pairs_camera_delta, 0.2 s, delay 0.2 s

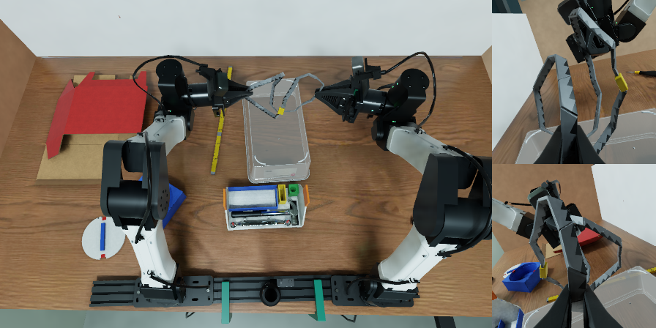R 176 -168 681, -98 -19 8, 20 -77 60, 9. L 5 -179 704, 100 -9 2, 9 99 -14, 9. Camera 820, -2 -37 -93

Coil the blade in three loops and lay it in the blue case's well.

R: position x=-13 y=-7 z=+11 rotation rx=-21.0 ry=-3.9 rz=+1.5 grip=-9 | L: position x=+8 y=-5 z=-8 rotation rx=+22.7 ry=-2.0 rz=+0.4 grip=-9
